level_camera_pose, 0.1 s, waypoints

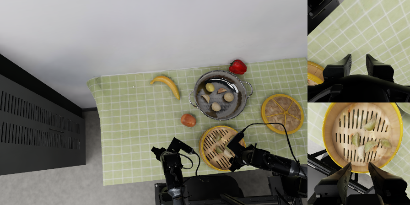R 376 951 -4, -1 100 1, 72 0 69, 43. L 57 928 1, -1 100 8, -85 -6 52, 29. Camera 1058, 0 97 26, 100 0 0
R594738249499600501572500569043 L514732250499600508415494552029

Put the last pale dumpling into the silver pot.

R595738249500600502573499569042 L514732250498600509415494553030
